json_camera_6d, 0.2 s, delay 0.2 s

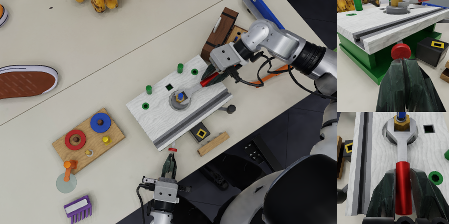R 98 -79 710, -65 56 52, -54 -82 21, 16. L 8 113 709, 16 -93 34, 99 15 -4, 0. Camera 771, 1 -25 -97
{"right": {"position": [0.098, -0.079, 0.710], "rotation": [-0.543, 0.146, -0.827, -0.537, -0.817, 0.208], "gripper": 0.016}, "left": {"position": [0.008, 0.113, 0.709], "rotation": [0.011, -0.341, -0.940, 0.988, 0.151, -0.043], "gripper": 0.000}}

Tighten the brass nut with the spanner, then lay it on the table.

{"right": {"position": [0.103, -0.062, 0.701], "rotation": [-0.594, 0.020, -0.804, -0.340, -0.912, 0.228], "gripper": 0.000}, "left": {"position": [0.008, 0.113, 0.709], "rotation": [0.010, -0.341, -0.940, 0.987, 0.151, -0.045], "gripper": 0.000}}
